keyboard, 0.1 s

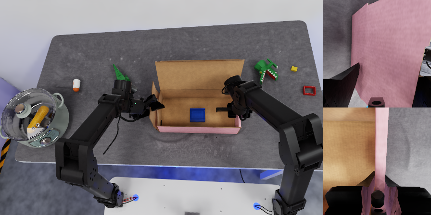R 195 919 350, 4 100 6, 100 -4 -7, 8. L -129 847 365, 68 72 16, 72 -69 6, 61. Camera 944, -12 91 40, 99 13 0

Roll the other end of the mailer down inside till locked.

R> x8 L> d1 f1 e1 j3 x1
